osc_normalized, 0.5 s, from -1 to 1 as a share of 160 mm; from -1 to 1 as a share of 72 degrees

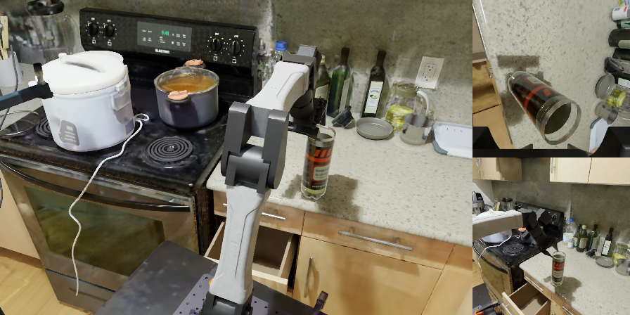R 508 13 689, 54 5 -84, 84 7 54, 43. Camera -316 -201 1189, 71 40 -58, 49 -87 0

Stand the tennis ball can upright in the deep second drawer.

[0.038, 0.002, -0.066, 0.001, 0.000, 0.000, -0.15]
